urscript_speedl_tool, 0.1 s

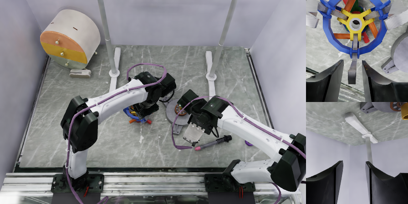R 250 779 431, 25 86 46, -87 -2 50, 41. L -8 825 429, -22 93 31, 85 2 53, 34. Camera 954, 3 86 51, 100 -4 0

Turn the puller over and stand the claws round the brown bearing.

speedl(in_tool([0.000, 0.000, 0.000, 0.00, 0.00, 0.00]), a=5) # right
rq_move(138) # right
speedl(in_tool([-0.010, 0.001, 0.023, -0.04, 0.01, -0.02]), a=5) # left
rq_move(155) # left
